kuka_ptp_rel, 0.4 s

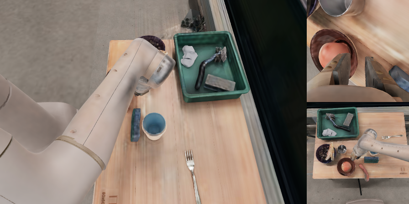R joints -16 52 71 90 -32 65 -150, 463 72 87, -18 33 -93, 43 -82 -38, 27. Camera 502 -329 754, 4 45 -89, 100 -7 0

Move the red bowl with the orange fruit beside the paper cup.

PTP_REL {A1 -0.88, A2 0.17, A3 0.69, A4 2.99, A5 -1.01, A6 -1.89, A7 1.54}
GRIP(26.3)
